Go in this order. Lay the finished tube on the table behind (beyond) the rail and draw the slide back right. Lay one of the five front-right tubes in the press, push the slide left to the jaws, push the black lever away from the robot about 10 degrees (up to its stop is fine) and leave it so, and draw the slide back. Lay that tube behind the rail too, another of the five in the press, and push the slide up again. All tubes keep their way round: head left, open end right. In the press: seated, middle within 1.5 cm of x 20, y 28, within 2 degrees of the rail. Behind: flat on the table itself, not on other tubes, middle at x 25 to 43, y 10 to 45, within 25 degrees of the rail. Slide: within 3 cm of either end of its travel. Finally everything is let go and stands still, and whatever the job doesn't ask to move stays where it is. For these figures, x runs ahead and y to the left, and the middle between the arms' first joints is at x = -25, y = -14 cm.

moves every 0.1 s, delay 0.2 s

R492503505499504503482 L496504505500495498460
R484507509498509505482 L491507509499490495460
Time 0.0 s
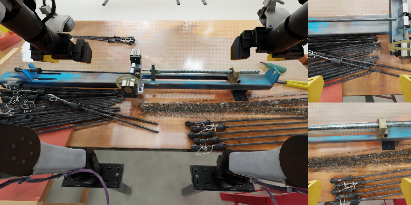C553 R571562339503586551600499495093 L433566343501588547600501496093

R469514518496517510491 L483514518499481491462
R463519524494525514500 L477518526499474487482
R459523529493532516500 L474521532499469484490
R458523532493537517500 L473520534500466483500
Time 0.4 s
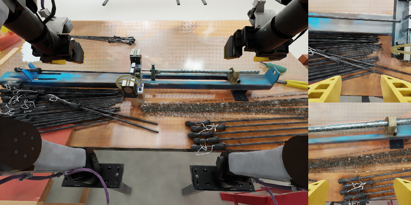C553 R562564342499588548599506491076 L431569345500590544600497507042

R456521533494540518500 L473519535501465482500
R456517534496541518500 L474517536502464481500
R455513535497542518500 L474516536503463481500
R454512535498542518500 L474513538504463482500
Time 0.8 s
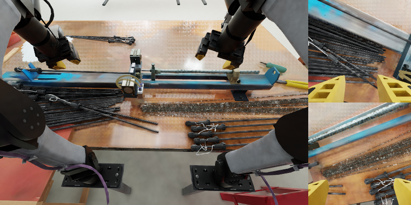C553 R546575350496593536591518463076 L421578354498592539590485540037

R453513536497541518500 L473510539505463482500
R452515535496541518500 L472509539505462482500
R451516535495540519500 L472511539504462482500
R449516534495539519500 L472513537503462482500
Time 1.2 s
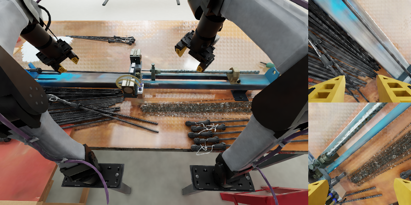C553 R529581360492595531569528433076 L413586363499594535566474570037

R448517533494538520500 L475514535503463482500
R446517532494537521500 L477515532503464482500
R452518526493534520500 L482516528502470485500
R459519521493531519500 L485516525501475488500
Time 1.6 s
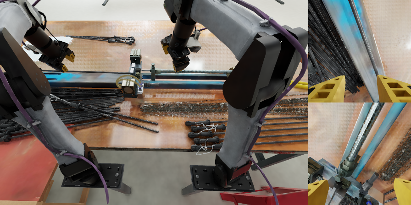C553 R514588371488595530537532413076 L404594373500594534532468589037

R469523515492522513500 L488520523499483492500
R475526512491514507500 L489524522497490495500
R480530509490508504500 L491529519495494497500
R484535504489505501500 L493533517494497499500
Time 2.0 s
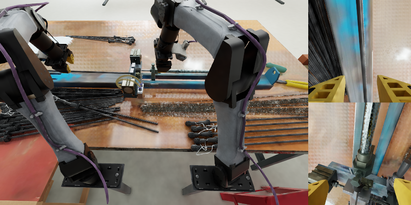C553 R502595378482594528508530405076 L400601380502595532508468595037

R489533498488503500500 L496529513494498500500
R490527497489502500500 L495523511496498501500
R493516495492501500500 L497512509
R496509491493501500500 L499504508
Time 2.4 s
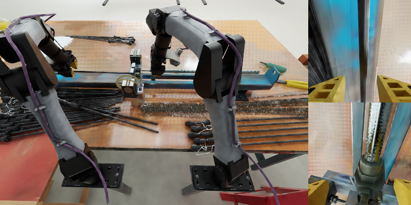C553 R498605382482596522503523403076 L398612383504597525503475597037

R498505489494501500500 L500500507
R498505489494501499500 L501500506
R499505489494500499500 L501500506
R499505489494500499500 L501500506
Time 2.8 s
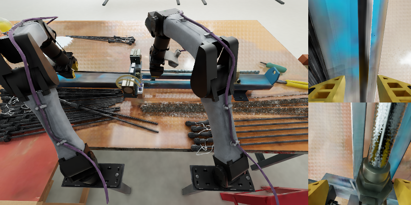C553 R497607383482596521502522402076 L397614384503597524503476597037

R499505490494500499500 L501500506
R499504490494500499500 L501500505
R499505490494500499500 L502501505
R499506490494500499500 L502501505
R499507489494500499500 L502501505
R499507489494500499500 L502501505
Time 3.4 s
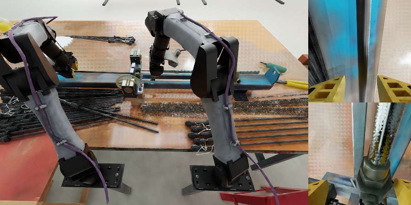C553 R497607383481596521502522403076 L397614384503597525502475597037

R499507489494500499500 L502501505
R499507489494500499500 L502501505
R499507489494500499500 L501501504
R500507490494500499500 L500501503
R500506492495501499500 L500501503
R501505496497501499500 L500501503
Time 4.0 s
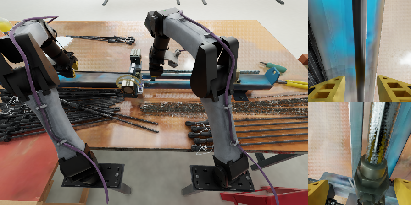C553 R497607382481596520503520402076 L397614385503597525503475597037

R500503498 L500501503
R500503499 L501502502
R500503499 L501501500
R501503499
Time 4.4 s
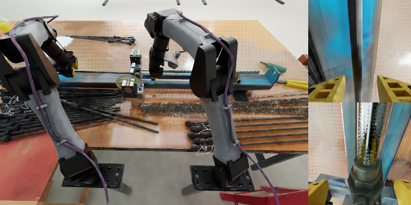C553 R497608381482597517502518402076 L397614385502597525503475597037

R501502499
R501503499
R501503499
R501503499
R501503499 L501501499
R500503499 L501501499
R501502499 L502501499
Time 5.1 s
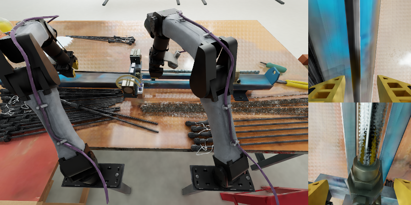C553 R497608381482597517502518402076 L397614386502597525503475597037

R501503499 L501501499
R501502499 L501501498
R500503499 L501501498
R501502499 L501501498
R501502499 L500501496
R501502499 L500501494
R501502499499500499460 L500501494499500499464
R500502499499500499460 L500502495499500499464
R500502499499500499460 L500501495499500499485
R500502501500500500462 L500501495499501500494
R500502501500500500463 L500501495499501500494
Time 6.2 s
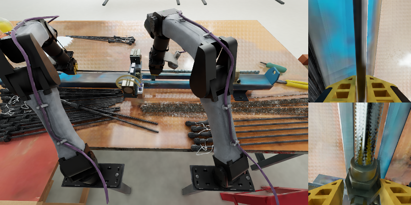C553 R497608380482597516502517401038 L397614386502597525502475597007

R500502501500500500463 L500501495499502500494
R500502501 L500501495
R500502501 L498487496503501500494
R500502501 L497472497507501500494
R500502501 L493448501514501501494
R500502501 L490424505522500501494
R500502501 L482426529529500501494
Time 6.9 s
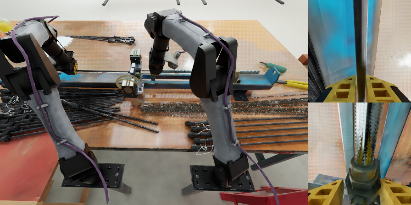C553 R497608380482597516502517401038 L397614386502597525502475597007

R500502501 L477438550534500501494
R500502501 L472467567534501503494
R500502501 L474497576531501501494
R500502501 L483528578524504498494
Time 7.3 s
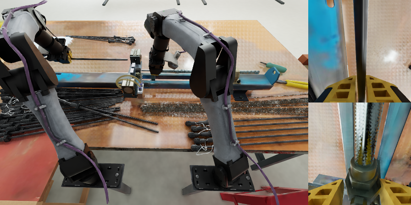C553 R497608380482597516502517401038 L393598395501589546501454589007

R500502501 L489539577522505498494
R500502501 L494534576523506499494
R500502501 L500523578525507500494
R500502501 L503519572524507501494
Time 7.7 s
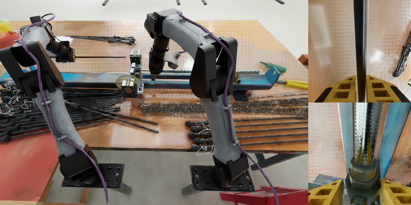C553 R497608380482597516502517401038 L387614415503581559500441581007

R500502501 L503523561521507502494
R500502501 L502526537514505501494
R500502501 L499525522510504501494
R500502501 L498513512508503501494
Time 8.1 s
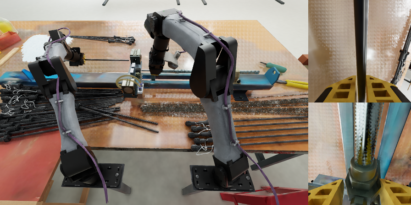C553 R497608380482597516502517401038 L388630433506572569503431572007

R500502501 L498506511509503502494
R500502501 L499507509508503501494
R500502501 L500512506506503501494
R500502501 L501512501502502500516
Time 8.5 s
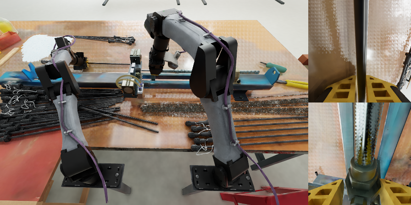C553 R497608380482597516502517401038 L388636436505569572504428569007

R500502501 L502513498500502499516
R500502501 L502514496498502499513
R500502501 L502519492496502498500
R500502501 L502519492496501498500
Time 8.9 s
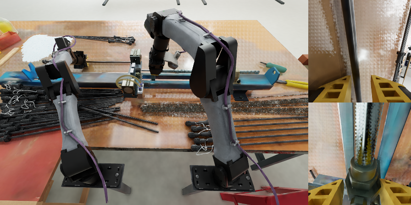C553 R497608380482597516502517401038 L387634439506563577506423563021

R500502501 L502520492496501499500
R514502501 L502504490496501498500
R527502500 L503489488496502498500
R550502499 L504462484497502497500
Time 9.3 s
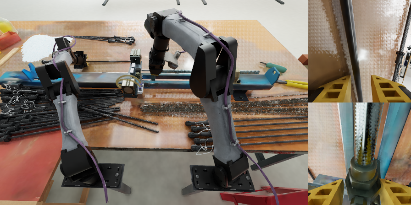C553 R497608380482597516502517401038 L387634439506563578506422563021

R569502497 L505436480498503497500
R582502497 L510418466497501498500
R588502496500497498490 L515401456498500500500
R590501496500497497490 L520398442497499502500
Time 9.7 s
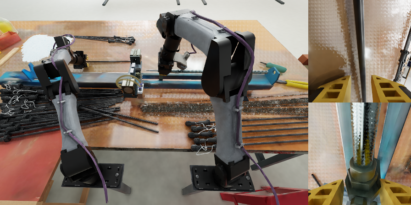C553 R510608380480597516500517401038 L389632435508568573503427568022

R590501496501496497490 L521405436496497504500
R590501496501495497490 L529425433492496504536
R591501496502495496490 L537443432489496503536
R590501496503495496490 L551456436490497501519
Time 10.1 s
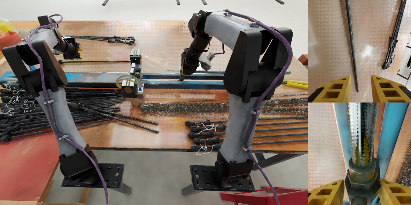C553 R536608379479597515498515401037 L395606419507573568502431573030

R588501496503495496490 L560461439492498501500
R577501496502494496490 L565462443495498501500
R566501497502493496490 L566460448497498501500
R549501498502493497490 L565460450498497501500
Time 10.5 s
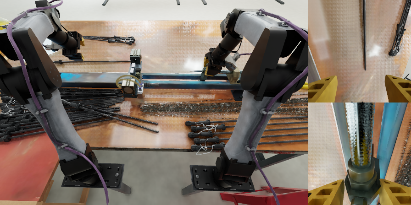C553 R563608378479597516496515401037 L412594401505580559502440580057

R538501499502493497490 L563463449497496501500
R531501499502493497490 L562466447496495500500
R529501499502493497490 L561469446496495500500
R523501499502493497528 L559471445495494500500
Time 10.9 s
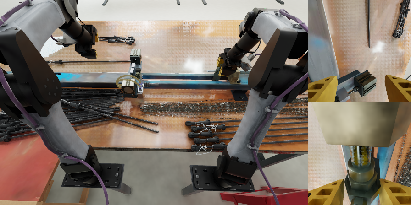C553 R576608378480597516495515401037 L436582388505582557505443582057

R517501500502493497528 L558471444495494501500
R513501500501493497524 L552470447496493501500
R509500501501495497500 L547466451498493501500
R503483500505496498500 L533468457499492500500
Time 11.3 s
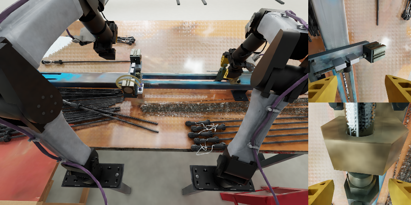C553 R581608377480597516498516401063 L461575375505586551507448585057

R498467499509497499500 L522473463499492500500
R503448491512498498500 L508483472499492501500
R510430483515498496500 L501490480498493502500
R532434469513499493500 L495496487498495502500
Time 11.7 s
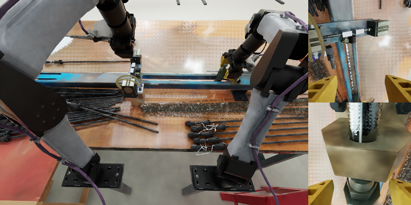C553 R581609377479597516500516401063 L477566364505586551505449586057

R554447458508500490500 L493498492499496502500
R568471449502500488460 L493500495499497502500
R571490446497498486460 L494499496
R566504444494495487473 L495499496
